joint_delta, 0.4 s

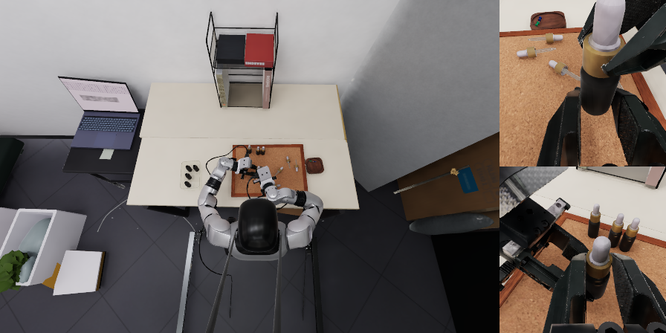R joints -50 -38 46 -41 88 35 -74, 299 -7 151, 85 33 -40, 38 -92 5, 19. L joints -52 34 -32 21 -27 12 -73, 303 -2 107, -8 -92 -37, -100 8 1, 22. Camera -28 23 1045, 36 2 -93, 1 -100 -1

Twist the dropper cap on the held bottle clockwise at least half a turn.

R504500502489502500491522 L500500500500500500500478
